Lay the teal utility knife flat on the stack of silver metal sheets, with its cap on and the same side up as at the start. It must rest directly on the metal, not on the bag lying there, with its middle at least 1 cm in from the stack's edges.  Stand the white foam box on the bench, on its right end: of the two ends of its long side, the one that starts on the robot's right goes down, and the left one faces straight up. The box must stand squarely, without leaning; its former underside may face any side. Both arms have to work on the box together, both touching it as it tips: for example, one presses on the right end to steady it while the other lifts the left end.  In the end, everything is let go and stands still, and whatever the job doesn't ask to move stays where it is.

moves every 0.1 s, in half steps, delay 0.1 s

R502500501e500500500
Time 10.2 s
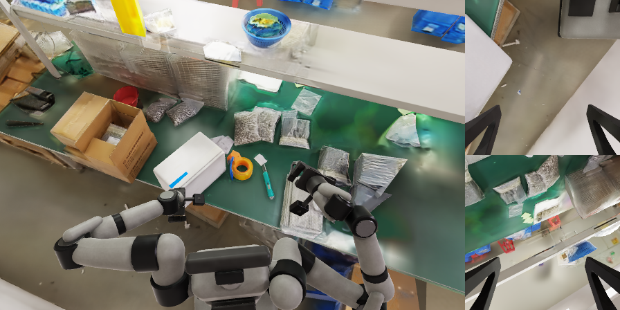C560 R557698356490560580414455523089e597728264 L444777351497600501511502401089e396689293

R502500505e501500503 L503498503
R507498511501500503500e502502507 L503498503
R511496517502500507500e501504509 L503498503
R516492521504500508500e502504511
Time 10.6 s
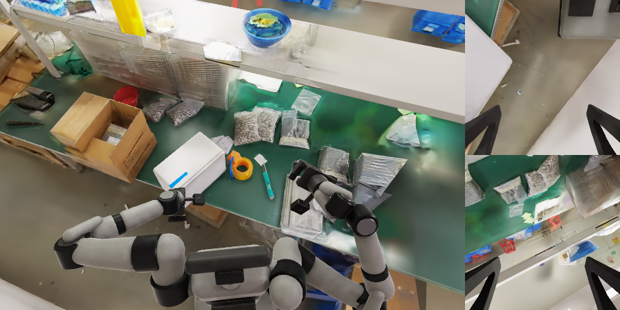C560 R558698358489560580415453524089e597728265 L444777351497600501511502401089e396689293

R520490526503502510500e504504514
R523492530505502510500e504506518
R526494535504502512500e503508520
R531494539504502512500e505508523
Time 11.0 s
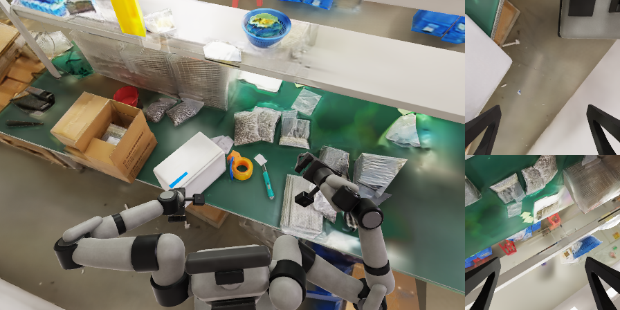C560 R565698366486558581420446525089e598730270 L444777351497600501511502401089e396689293

R533494544504500514500e505506527
R532498547504500514500e504506529
R532504552504502514500e504508531
R529506555504502514500e503508533
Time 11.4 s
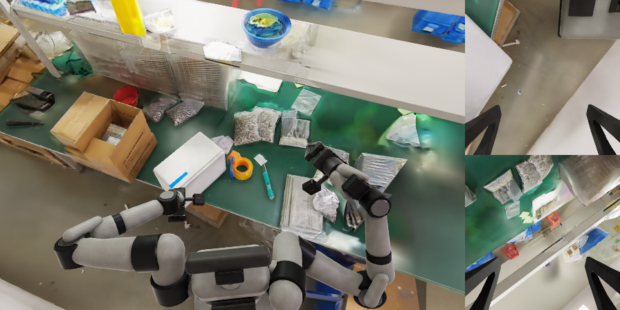C560 R571699375483556581425439526089e599731275 L444777351497600501511502401089e396689293

R530512558502500513500e502506535
R527516561502500513500e504504537
R522522563500500513500e501504539
R515528565498498512500e500502540
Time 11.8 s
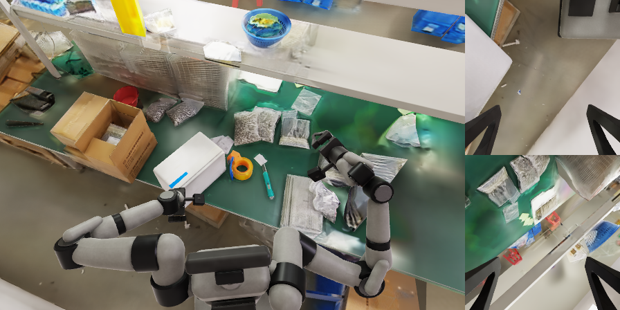C560 R577706390477556580433432529089e599732283 L444777351497600501511502401089e396689293

R510532567499498510500e500502542
R502538566497498509500e499500544
R494544566495496507500e497498544
R485546565495494507500e497496545
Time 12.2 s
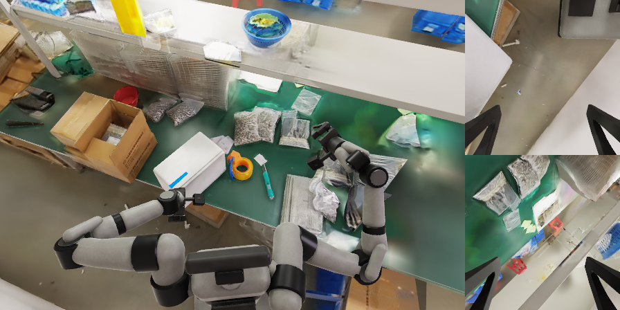C560 R578715402474558577437429532089e599732291 L444777351497600501511502401089e396689293

R476552562494492504500e496494547
R467556558493490502500e494492547
R458560553492488499500e492490546
R451562548492488497500e492488546
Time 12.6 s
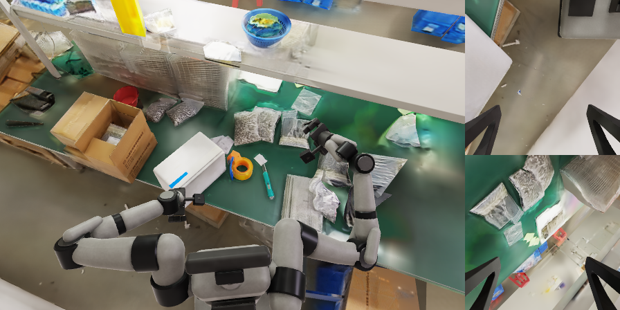C560 R572730414469564570436431534089e598730300 L444777351497600501511502401089e396689293

R445564540492486493500e491486543
R440566532490484492500e489484543
R436566526491482490500e490480541
R434566517491482488500e488480538
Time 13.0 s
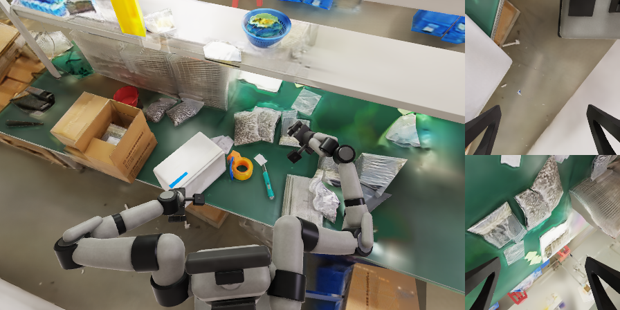C560 R560747421466572561428439533089e596727309 L444777351497600501511502401089e396689293

R436566507492480487500e487480536
R439566499493478485500e488478534
R441568492493478483500e487476531
R446564485493478483500e487476529
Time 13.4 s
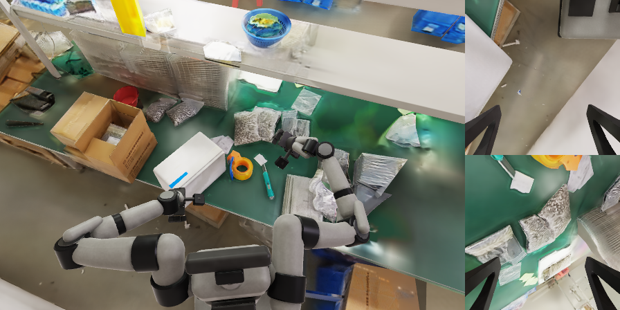C560 R548764420468580550417450526089e593723316 L444777351497600501511502401089e396689293

R452562479492476480500e485474529
R462560476493476478500e486474527
R468556472495476479500e488474523
R475554468494476481500e489476519
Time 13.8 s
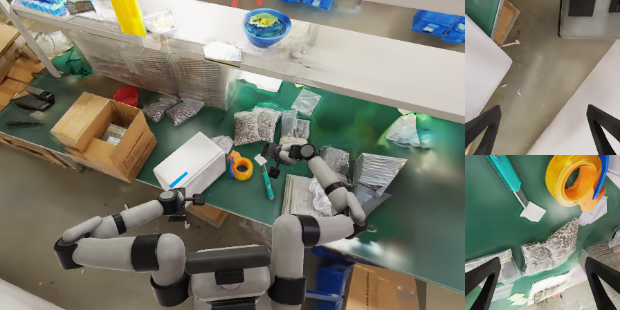C560 R540779414474588539407466515089e591718321 L444777351497600501511502401089e396689293

R483552464494478481500e488476517
R489548464495478479500e488476515
R495542466496478482500e489476513
R503538469496480482500e490478511
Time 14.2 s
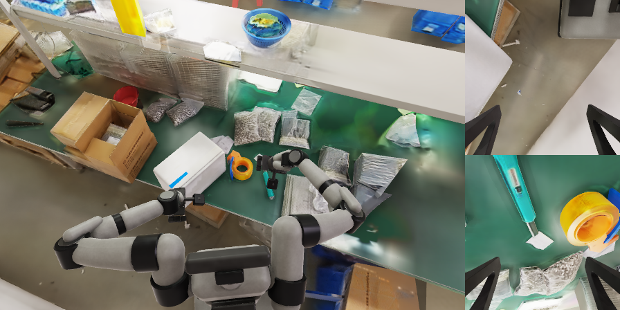C560 R538793405484594530401483500089e588713324 L444777351497600501511502401089e396689293

R506532470496482482500e492480510
R508530471497482484500e493482508
R508526471496482486500e494484506
R512520477496486488500e494486504
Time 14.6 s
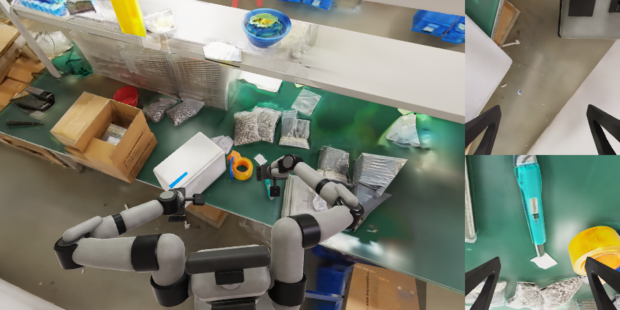C560 R541800399493596526401496489089e587710325 L444777351497600501511502401089e396689293

R509514482497488490500e496488505
R507512486498490493500e497488503
R505510487498492495500e497492501
R502504494e499496502
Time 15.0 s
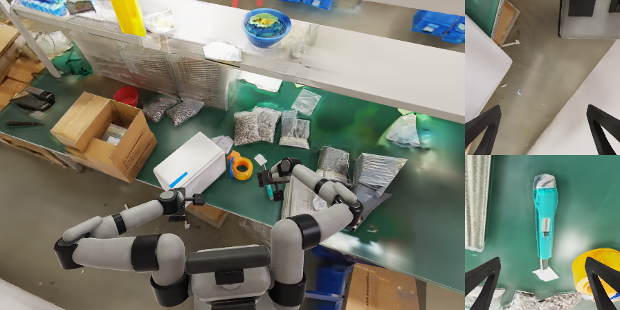C560 R543802396497597525401501483089e586708326 L444777351497600501511502401089e396689293

Re500498500
R497500497
R495500496
R495500496
R497502497
R497502497
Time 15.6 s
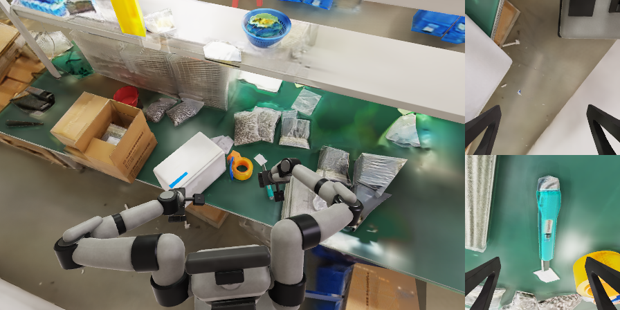C560 R543802396496597525402501483089e586708326 L444777351497600501511502401089e396689293

hold
hold
hold
R495516509500500500466
R491534518500500500466
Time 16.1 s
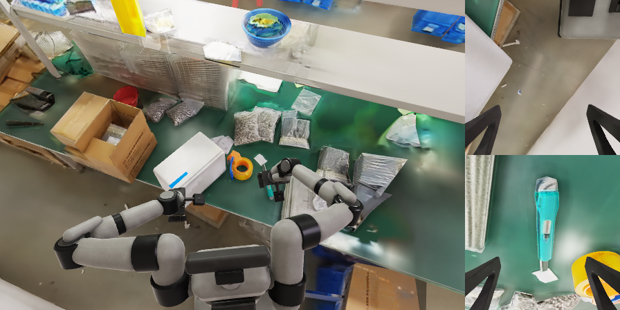C560 R543804397497597525402501482066e584711327 L444777351497600501511502401089e396689293

R486554521499500502480
R483562517
R489558507
R492546499
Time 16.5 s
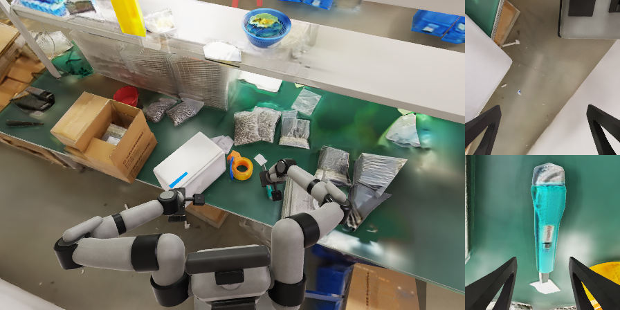C560 R541815400496597524402501481055e580717330 L444777351497600501511502401089e396689293

R496530501
R499520504
R498510506
R501506504
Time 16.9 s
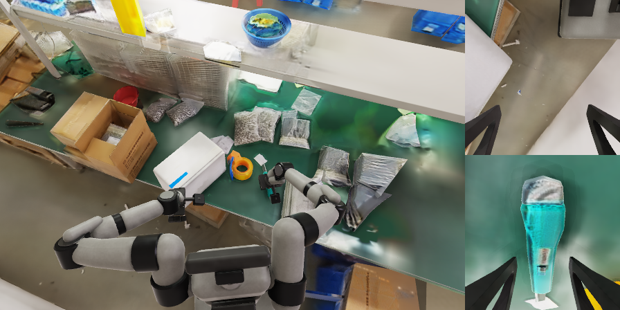C560 R541818400496597524402501481055e578720330 L444777351497600501511502401089e396689293

R501502504502502501460
R501502504502502501460
R501500504502502501460
R499500504500502500472
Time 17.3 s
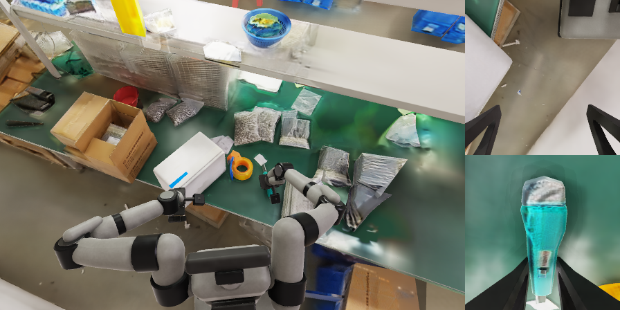C560 R541819400496597524402501481028e578720331 L444777351497600501511502401089e396689293

R501500503500502500473
R500500500500502500473
R500486500
R503474499
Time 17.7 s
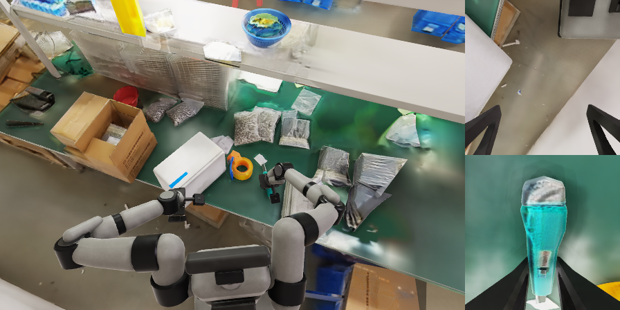C560 R540818400496597524402500482028e578719330 L444777351497600501511502401089e396689293

R504450499
R514430503
R519426500
R524436494
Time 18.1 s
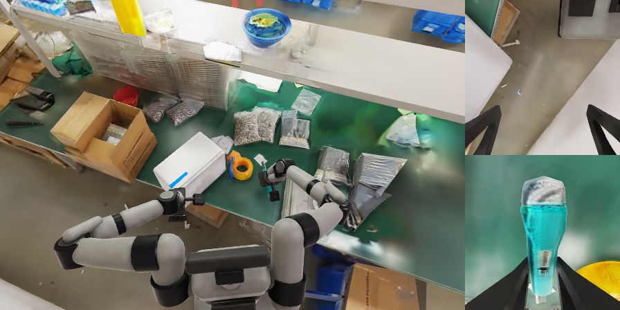C560 R539807400494597525401499483028e582714329 L444777351497600501511502401089e396689293

R522466491
R515488495
R506498496
R503498497
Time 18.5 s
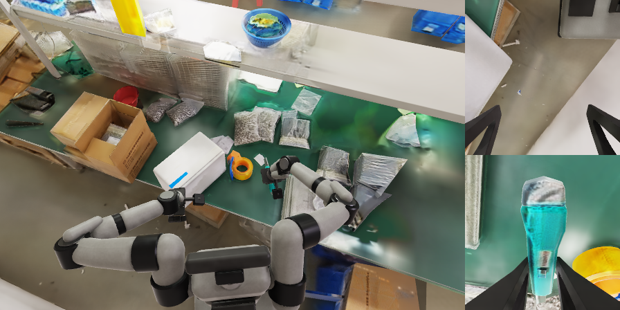C560 R542803399495597525401500483028e584710328 L444777351497600501511502401089e396689293

R503498497
R503498497
hold
hold
hold
